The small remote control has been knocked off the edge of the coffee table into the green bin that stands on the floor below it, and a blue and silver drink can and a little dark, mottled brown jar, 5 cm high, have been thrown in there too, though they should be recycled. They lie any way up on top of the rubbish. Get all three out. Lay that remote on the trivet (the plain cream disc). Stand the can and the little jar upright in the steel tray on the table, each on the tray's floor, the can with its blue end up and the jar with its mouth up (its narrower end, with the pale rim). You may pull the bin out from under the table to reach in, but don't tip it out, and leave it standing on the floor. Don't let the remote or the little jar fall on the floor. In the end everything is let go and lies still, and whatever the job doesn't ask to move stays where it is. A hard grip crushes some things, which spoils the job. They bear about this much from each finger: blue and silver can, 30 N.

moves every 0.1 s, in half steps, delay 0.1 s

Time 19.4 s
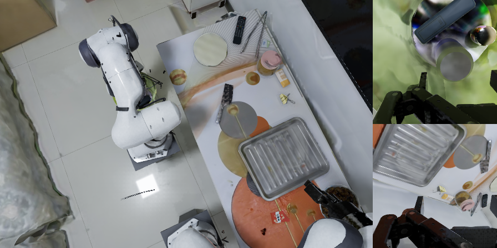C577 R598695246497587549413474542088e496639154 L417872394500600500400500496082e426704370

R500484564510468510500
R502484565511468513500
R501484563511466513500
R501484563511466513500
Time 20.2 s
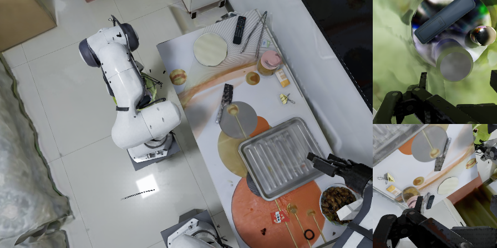C577 R598691270463577552409458498088e521632173 L417872393500600500400500496082e426704370

R500488541507480508500
R505496528504488505500
R502494517504490505500
R498490512505490503500
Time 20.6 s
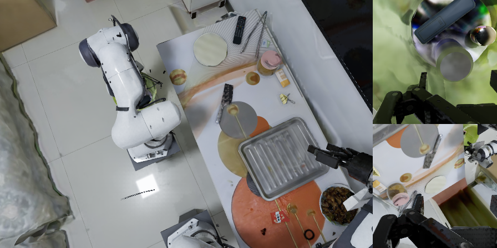C577 R598690277455574550412455487088e526632181 L417872393500600500400500496082e426704370

R500494521504490505500
R502498522502492504500
R501494514502492504500
R500492512503492502500
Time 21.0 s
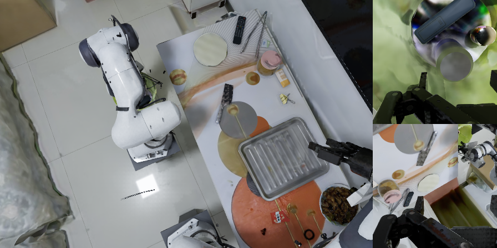C577 R598689280450571549414453480088e529632186 L417872393500600500400500496082e426704370

R499494513502494504500
R500498512502494504500
R501498507
R501498503
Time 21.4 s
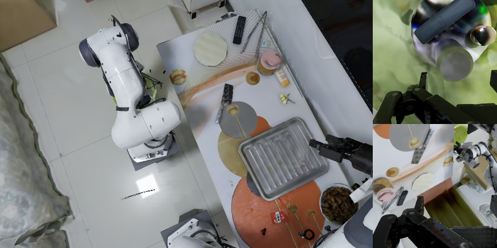C577 R597689282446569548416452476088e531632190 L417872393500600500400500496082e426704370

hold
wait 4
L500522500
L498544499
L499540502
